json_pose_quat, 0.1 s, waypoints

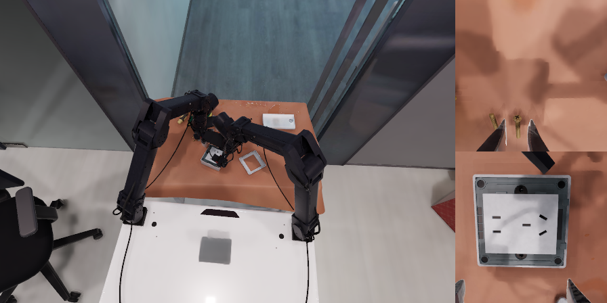R 270 5 85, 8 24 -97, 94 -35 -1, 73. L 375 131 22, -6 13 -99, -89 -45 -1, 15. Camera -177 -40 979, 46 3 -89, 9 -100 1
{"right": {"position": [0.270, 0.005, 0.085], "rotation": [0.077, -0.815, -0.565, -0.104], "gripper": 0.073}, "left": {"position": [0.375, 0.131, 0.022], "rotation": [0.040, -0.850, 0.522, 0.060], "gripper": 0.015}}

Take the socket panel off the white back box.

{"right": {"rotation": [0.074, -0.816, -0.564, -0.100]}, "left": {"position": [0.372, 0.141, 0.045], "rotation": [0.039, -0.848, 0.525, 0.060], "gripper": 0.014}}
